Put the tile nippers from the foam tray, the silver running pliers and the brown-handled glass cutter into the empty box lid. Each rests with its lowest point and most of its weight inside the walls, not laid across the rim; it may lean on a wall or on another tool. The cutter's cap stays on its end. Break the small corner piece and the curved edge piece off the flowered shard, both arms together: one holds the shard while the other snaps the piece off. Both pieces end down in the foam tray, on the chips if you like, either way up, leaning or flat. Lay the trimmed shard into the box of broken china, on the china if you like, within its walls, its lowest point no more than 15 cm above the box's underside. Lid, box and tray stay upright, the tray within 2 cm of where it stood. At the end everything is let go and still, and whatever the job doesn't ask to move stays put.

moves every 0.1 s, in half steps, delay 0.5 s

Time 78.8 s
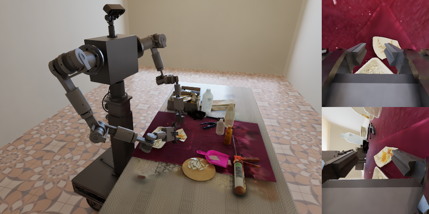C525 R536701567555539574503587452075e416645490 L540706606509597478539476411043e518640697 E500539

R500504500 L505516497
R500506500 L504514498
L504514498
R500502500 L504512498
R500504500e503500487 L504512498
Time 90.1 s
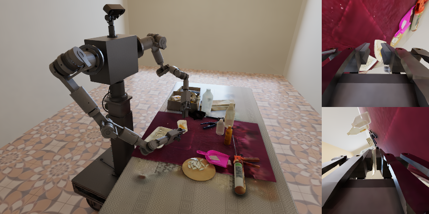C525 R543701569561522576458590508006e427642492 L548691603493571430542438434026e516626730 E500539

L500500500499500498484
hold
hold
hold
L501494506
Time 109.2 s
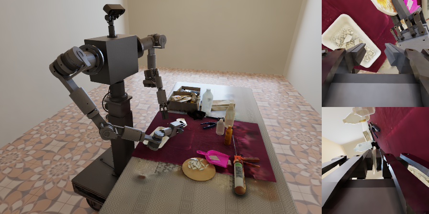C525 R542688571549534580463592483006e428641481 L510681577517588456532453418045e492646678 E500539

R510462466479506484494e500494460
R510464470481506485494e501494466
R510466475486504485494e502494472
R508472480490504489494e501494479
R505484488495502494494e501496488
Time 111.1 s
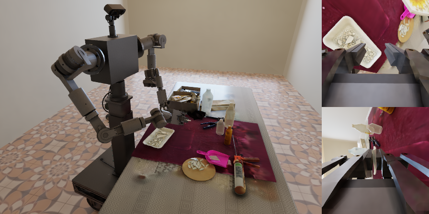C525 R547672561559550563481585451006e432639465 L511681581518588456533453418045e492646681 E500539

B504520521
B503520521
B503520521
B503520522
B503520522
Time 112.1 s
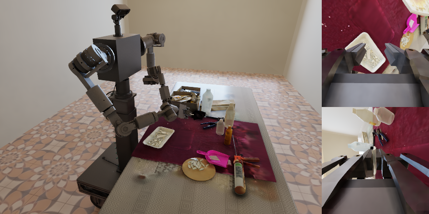C525 R556672584553550568486585449006e450639477 L518681600522588458541453422045e490646698 E500539

B504520521
B503520521
B503520521
B503520521
B503520522
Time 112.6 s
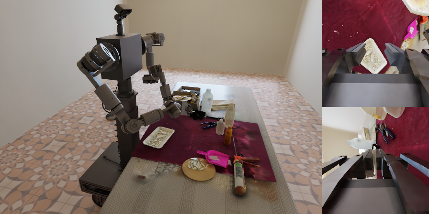C525 R559672596550550571488585448006e459639484 L521681610524588459544453424045e488646707 E500539

B504520522
B504520522
B504520521
B504520521
B503519521
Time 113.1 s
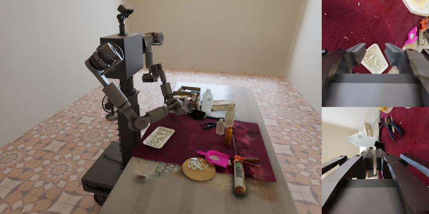C525 R562672608547550573490585448006e467639491 L523681621526588461548453426045e486646715 E500539

B503519521
B503519521
B503520521
B504520521
B504520521
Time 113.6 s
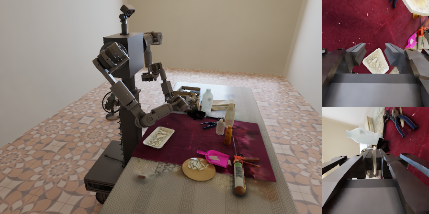C525 R564672619543550575493585447006e475639498 L525681630528588462551453428045e483646723 E500539

B504520522
B504520522
B503519522
B503519521
B503519521
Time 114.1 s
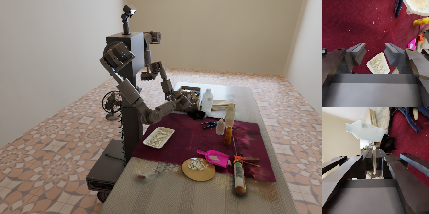C525 R566672631540550577495585447006e482639506 L526681640529588463554453430045e480646731 E500539

B504519521
B504520521
B504520521
B504520521
B504520522
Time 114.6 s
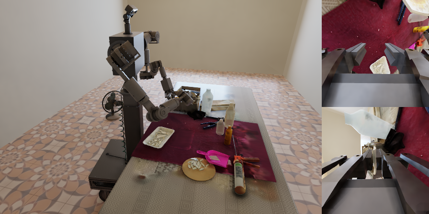C525 R567672643536550579498585447006e490639515 L527681650531588465557453433045e477646739 E500539

B504519522
B504519521
B503519521
B503519521
B503520521
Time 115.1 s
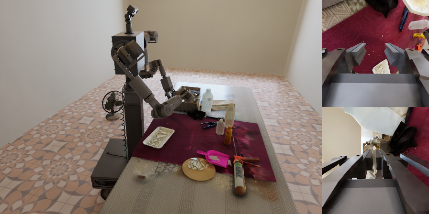C525 R568672656532550580500585447006e496639524 L527681661533588466560453436045e473646747 E500539

B504520521
B504520521
B504519522
B504519522
B504519522
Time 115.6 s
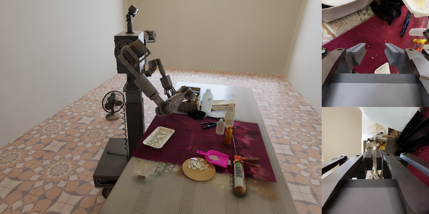C525 R568672669528550582503585447006e503639534 L527681672534588468564453439045e469646755 E500539

B504519521
B504519521
B504519521
B503519521
B503519521
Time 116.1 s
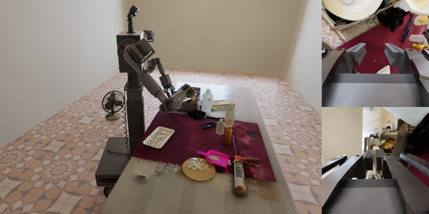C525 R567672681524550583505585447006e509639543 L527681683536588469567453442045e464646763 E500539

B503520521
B503520521
B503515516
B503510511
B502505506
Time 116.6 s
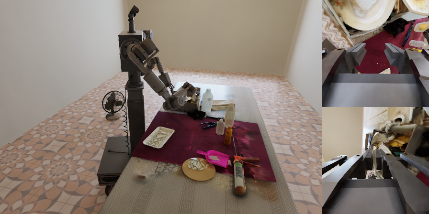C525 R566672694520550584508585448006e515639552 L525681693537588471569453445045e459646770 E500539

hold
hold
hold
hold
R502510504
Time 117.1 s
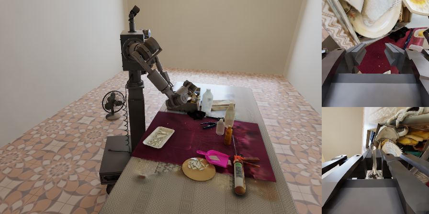C525 R565672703517550585510585448006e519639560 L524681701538588473571453448045e456646775 E500539

R505522509
R505524511
R505524511
R505524511
R505522511
R505524509
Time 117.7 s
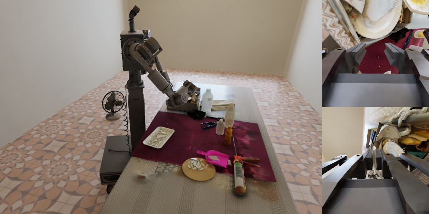C525 R565674704517550585511585448006e519639561 L524681701538588473571453448045e455646776 E500539

R503524508
R503524510
R505524511
R503514506
R502514504
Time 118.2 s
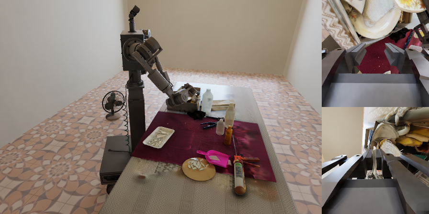C525 R567681707517550585511585448006e519639564 L524681701538588473571453448045e455646776 E500539

R500520502500498500494
R500520502
R502520502
R500512502500500502516
R498502502500500502516
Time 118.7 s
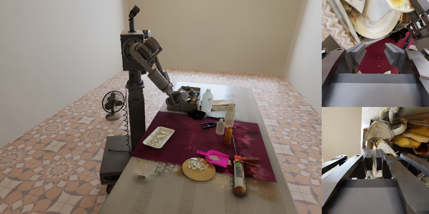C525 R568687708517550585510585448006e519639566 L524681701538588473571453448045e455646776 E500539

R500498500500500500514
hold
hold
hold
hold
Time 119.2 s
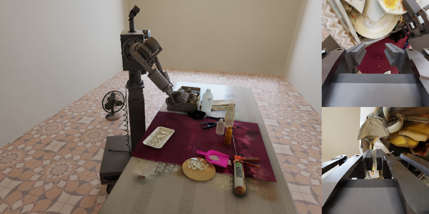C525 R568691709516551585511584448012e519639567 L524681701538588473571453448045e455646776 E500539

R497496490
R494492477
R496494477
R497496475
R495492475
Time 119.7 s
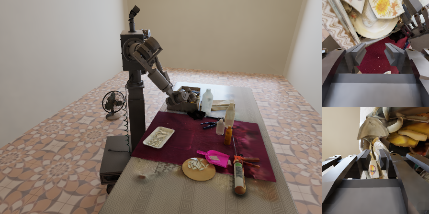C525 R568691709516551585511584448020e519639567 L524681701538588473571453448045e455646776 E500539

R496496477
R496484477
R497474472
R497444470
R495416469
